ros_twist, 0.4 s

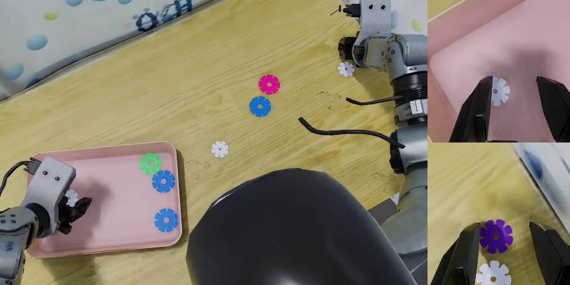R 343 -359 18, 50 -25 -83, -45 -89 0, 41. L 272 226 30, 32 -40 -86, -75 -66 2, 41. Camera 87 48 713, 25 -11 -96, -39 -92 0

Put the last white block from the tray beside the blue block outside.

right_twist: {linear: {x: 0.003, y: -0.002, z: -0.001}, angular: {x: 0.00, y: 0.00, z: -0.01}}
right_gripper: {position: 0.041}
left_twist: {linear: {x: 0.003, y: 0.014, z: -0.006}, angular: {x: 0.00, y: 0.00, z: 0.00}}
left_gripper: {position: 0.041}
